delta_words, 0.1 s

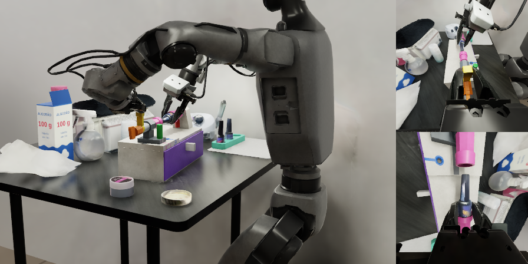R -74 213 1195, -43 90 3, -85 -41 33, 25. L -132 166 1043, 35 42 84, 92 3 -40, 17. Camera 340, 0 21 98, 100 -1 0

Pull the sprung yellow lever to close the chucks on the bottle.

R right 1 up 1 away 3 ccw 1 close 25 L left 2 down 7 near 8 tipnear 2 ccw 1 tipright 1 close 15
